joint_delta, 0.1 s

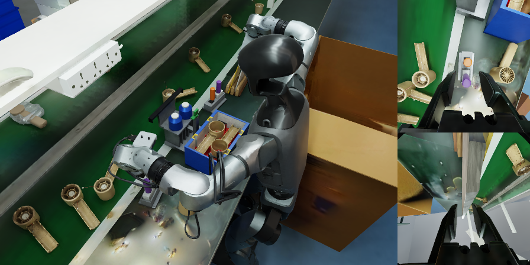R joints -68 -111 59 10 -15 -7 73, 234 -456 205, 16 -59 -79, 99 7 14, 27. L joints -86 92 -70 8 -35 21 -80, 277 237 132, 8 -42 -91, -98 -21 1, 43. Camera -78 568 801, 33 -59 -74, -87 -48 0

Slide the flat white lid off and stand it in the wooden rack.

R501504501504499498502501 L500500500500500500500501
